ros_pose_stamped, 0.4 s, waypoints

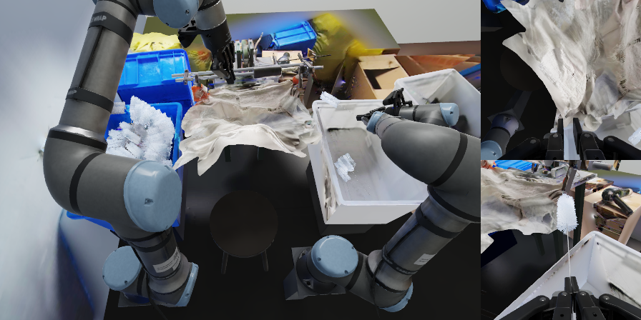R 551 -559 176, 56 55 -62, 68 -74 -4, 4. L 464 -28 476, -9 -24 -97, 94 -34 0, 15. Camera -174 -28 994, 55 -2 -83, -5 -100 -1
right_pose: {position: {x: 0.5513, y: -0.5595, z: 0.1760}, orientation: {x: -0.842, y: -0.320, z: -0.398, w: 0.173}}
right_gripper: {position: 0.0038}
left_pose: {position: {x: 0.4638, y: -0.0276, z: 0.4760}, orientation: {x: 0.812, y: 0.568, z: -0.106, w: 0.075}}
left_gripper: {position: 0.0151}

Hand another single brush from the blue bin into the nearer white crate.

right_pose: {position: {x: 0.4702, y: -0.6755, z: 0.1010}, orientation: {x: -0.841, y: -0.252, z: -0.458, w: 0.141}}
right_gripper: {position: 0.0002}
left_pose: {position: {x: 0.4636, y: -0.0284, z: 0.4759}, orientation: {x: 0.812, y: 0.568, z: -0.107, w: 0.075}}
left_gripper: {position: 0.0154}
